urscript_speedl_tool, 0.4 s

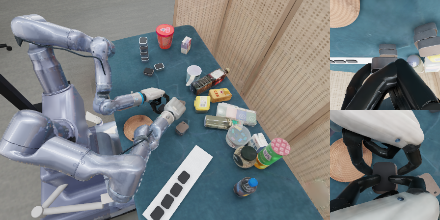R 0 790 500, -45 81 38, 64 0 77, 13, tips 10 99 108, -3 114 139, -13 80 91, -31 83 85, -46 81 73. L -10 804 509, 53 73 -43, 63 1 78, 46, tips 13 93 120, 31 132 139, 33 73 86, 42 80 64, 58 79 56. Camera 907, 0 85 53, 100 0 0

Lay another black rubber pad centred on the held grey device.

speedl(in_tool([0.005, 0.000, -0.007, 0.00, 0.00, 0.01]), a=5) # right
rq_move(222) # right
set_thumb([0.000, 0.000, 0.000]) # right
set_index([0.000, 0.000, 0.000]) # right
set_middle([0.000, 0.000, 0.000]) # right
set_ring([0.000, 0.000, 0.000]) # right
set_little([0.000, 0.000, 0.000]) # right
speedl(in_tool([0.000, 0.000, 0.000, 0.00, 0.00, 0.00]), a=5) # left
rq_move(190) # left
set_thumb([0.000, 0.000, 0.000]) # left
set_index([0.000, 0.000, 0.000]) # left
set_middle([0.000, 0.000, 0.000]) # left
set_ring([0.000, 0.000, 0.000]) # left
set_little([0.000, 0.000, 0.000]) # left
